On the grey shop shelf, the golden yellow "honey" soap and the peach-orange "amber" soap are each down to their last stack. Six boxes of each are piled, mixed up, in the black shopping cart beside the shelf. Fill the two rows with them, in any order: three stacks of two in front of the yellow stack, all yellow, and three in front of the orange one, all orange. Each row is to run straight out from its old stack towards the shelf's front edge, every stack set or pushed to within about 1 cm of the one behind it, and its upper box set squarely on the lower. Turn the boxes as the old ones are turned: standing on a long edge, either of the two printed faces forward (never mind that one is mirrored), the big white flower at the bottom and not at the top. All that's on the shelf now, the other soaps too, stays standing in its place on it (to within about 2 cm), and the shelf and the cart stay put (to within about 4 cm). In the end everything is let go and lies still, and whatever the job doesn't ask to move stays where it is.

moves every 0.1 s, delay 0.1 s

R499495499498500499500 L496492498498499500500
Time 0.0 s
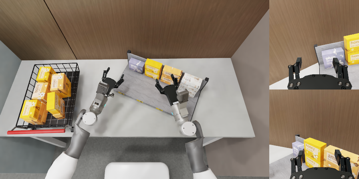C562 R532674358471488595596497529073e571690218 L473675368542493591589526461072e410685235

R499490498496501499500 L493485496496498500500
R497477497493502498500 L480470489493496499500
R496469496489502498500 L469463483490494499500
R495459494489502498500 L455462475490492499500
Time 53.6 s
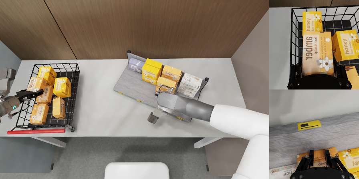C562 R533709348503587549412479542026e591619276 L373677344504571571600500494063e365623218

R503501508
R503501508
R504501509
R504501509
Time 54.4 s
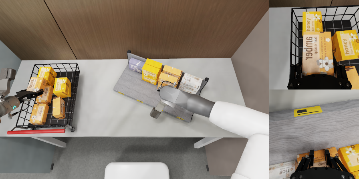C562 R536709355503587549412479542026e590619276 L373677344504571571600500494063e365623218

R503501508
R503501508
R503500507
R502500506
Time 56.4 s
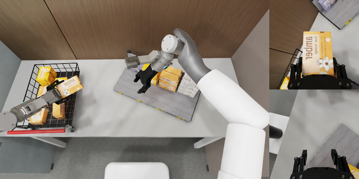C562 R497668341444580481475505597057e571609284 L422661337548551571536562431063e365626214

R472468494480517514500 L548489493511527516490
R468466492478517516500 L548489492510528516490
R467466491479516517500 L545489493510527515490
R468467491480516516500 L542488495510525515490
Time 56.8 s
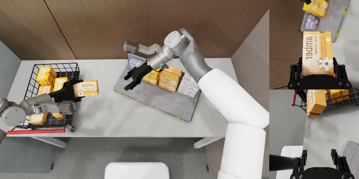C562 R484654338423559477495532595057e571609284 L442656334563552557494577437063e365616223

R476474492484512513500 L533491497508519512490e509466526
R482481492489508509500 L524494498506514508490e508472519
R491492496494504505500 L509499500503506505490
R497497498
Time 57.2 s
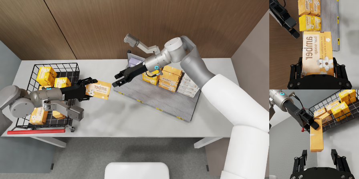C562 R475644336411541480503550587057e576613283 L454652332569556546468581451063e368605233

L498502501
hold
hold
L499502501
L499502501
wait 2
R495503498
R491506496501500501500
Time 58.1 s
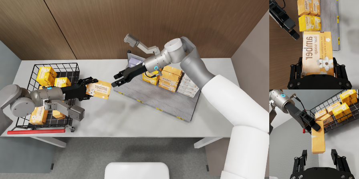C562 R475644335410540480503551586057e577614283 L454652332568556547467581451063e368605233

R483510493
R477513491500501502500
R475513490
R477512491
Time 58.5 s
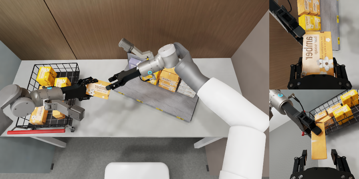C562 R468648333409538481503550587057e575617284 L454652332568556547467581451063e368604233

R483507494
R489504496
R496501499501500500460
R499500500501500500460
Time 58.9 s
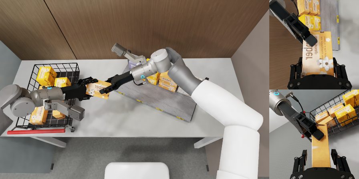C562 R462650331409538481503550586052e573619285 L454652332568556547467581451063e368604233

R501500501500500500460
R501499500500500500465
R501499500500500500465 L499500500
R501500500500500500466
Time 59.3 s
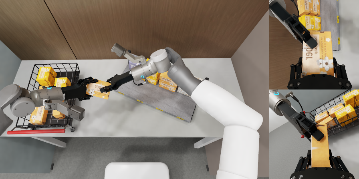C562 R462651331409538481503550587035e573619285 L454652332568556547467581451063e368604233

L499500500500500500514
L499500499500500500510
L499500499500500500509
hold
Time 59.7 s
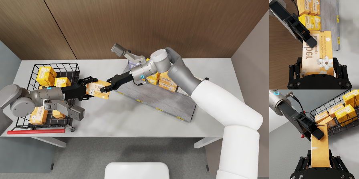C562 R462651331409538481503550587034e573619285 L454652332568556547467581451070e368605233

L497496497
R501500500 L493493494
R511506502502502498490 L485488490499498498500e493520482
R522512504504503496490 L478484487499497497500
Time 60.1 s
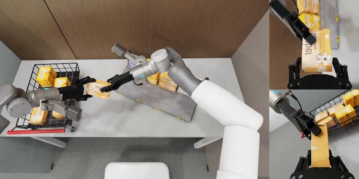C562 R463651331409538482503549587034e575619284 L451651331568557547467580450071e367607230

R539522507507505493490 L474489493497489493500
R550528508509506491490 L473496499494483490500
R558532510509508490490e542506478 L474507504492477486500
R559532509510508490490e540508475 L475512509491474484500
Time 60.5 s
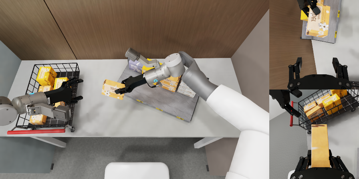C562 R480660334413549493515539591034e586619279 L440649330563554556486579440071e365619221

R559531509510507491490 L476517509490473484500
R558531509510507490490 L476519509489473485500
R559533509510508489490 L477519509490473484500
R560532509510508490490 L477519510490473484500
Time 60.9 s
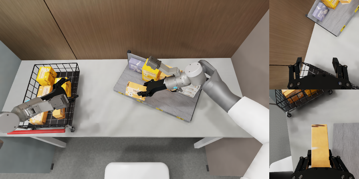C562 R504674338422561510529522593034e600620268 L429655335549550571530567432071e365628214

R559532509510507490490 L476520509489474485500
R559533509509507490490e522511473 L476519509489474485500
R547527506507506492490e516511478 L477518510490474485500
R536519506506506495490 L478517510491475486500
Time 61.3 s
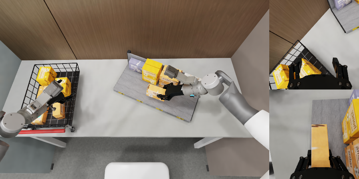C562 R528687342433570526540505591034e609622258 L419662339530553579569545443071e365629214

R517509504504503497490 L478516509491477488500e498487514
R508505501 L478515509491478489500
L479513510492478489500
L479513510493479490500
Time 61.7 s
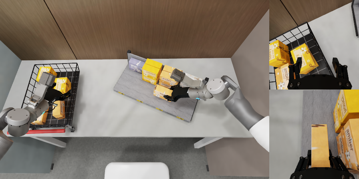C562 R535691343437571532544499590034e612624254 L410669343514560579592523467071e365622219

L478515509492479490500
L477517509491478489500
L480513509493481491500
L485509507494486493500
